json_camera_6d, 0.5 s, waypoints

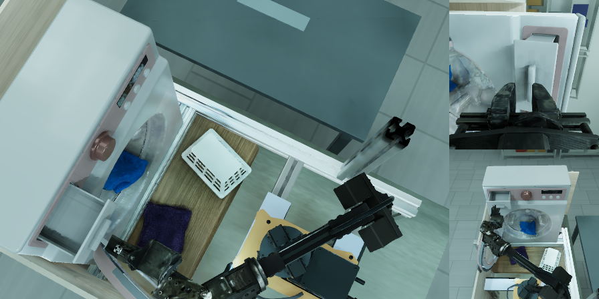R -157 139 709, -83 -38 41, -27 -36 -89, 19. Camera 1147, 0 -25 -97
{"arm": {"position": [-0.157, 0.139, 0.709], "rotation": [-0.488, 0.851, -0.193, -0.272, -0.358, -0.893], "gripper": 0.019}}

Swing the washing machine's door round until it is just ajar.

{"arm": {"position": [-0.169, 0.199, 0.710], "rotation": [-0.529, 0.828, -0.185, -0.555, -0.502, -0.663], "gripper": 0.020}}
